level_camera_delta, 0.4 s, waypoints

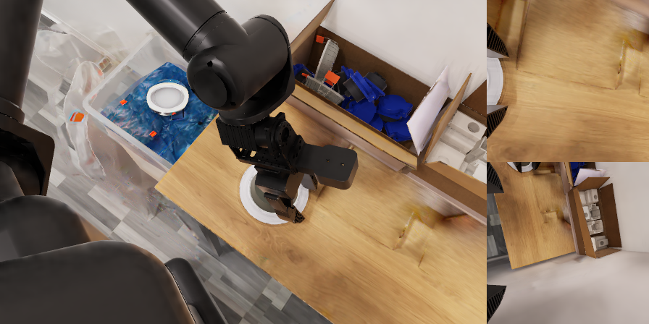R 205 227 -134, 43 81 39, 67 0 -74, 94. L 110 659 174, 40 90 -19, -42 0 -91, 55. Camera 674, 0 93 36, 100 0 0

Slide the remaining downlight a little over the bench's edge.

L443499534502501505499
